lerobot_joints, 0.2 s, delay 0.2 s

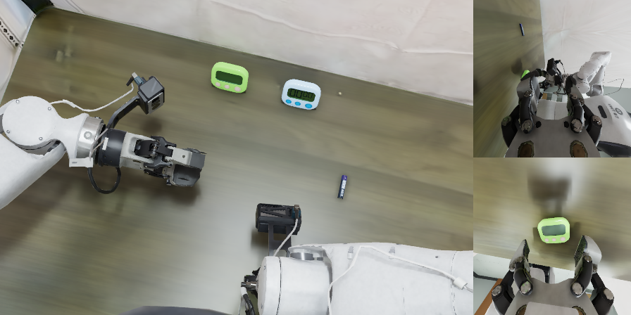R joints 6 -71 -40 -111 73 51 -8, 269 -49 49, 10 9 -99, 16 -99 -7, 93. L joints 45 -47 -27 -67 -54 -24 -64, 408 111 174, 4 -99 -14, 1 -14 99, 48. Camera 184 -2 1044, 27 6 -96, 21 -98 0
{"right_j1.pos": 5.9, "right_j2.pos": -70.8, "right_j3.pos": -40.1, "right_j4.pos": -111.2, "right_j5.pos": 72.6, "right_j6.pos": 51.1, "right_j7.pos": -8.4, "right_grip.pos": 77, "left_j1.pos": 44.7, "left_j2.pos": -46.6, "left_j3.pos": -26.6, "left_j4.pos": -67.4, "left_j5.pos": -53.6, "left_j6.pos": -24.3, "left_j7.pos": -64.0, "left_grip.pos": 40}

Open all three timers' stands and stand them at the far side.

{"right_j1.pos": 9.5, "right_j2.pos": -84.7, "right_j3.pos": -49.6, "right_j4.pos": -97.9, "right_j5.pos": 68.6, "right_j6.pos": 42.2, "right_j7.pos": 10.0, "right_grip.pos": 78, "left_j1.pos": 44.7, "left_j2.pos": -46.6, "left_j3.pos": -26.6, "left_j4.pos": -67.4, "left_j5.pos": -53.6, "left_j6.pos": -24.3, "left_j7.pos": -64.0, "left_grip.pos": 40}
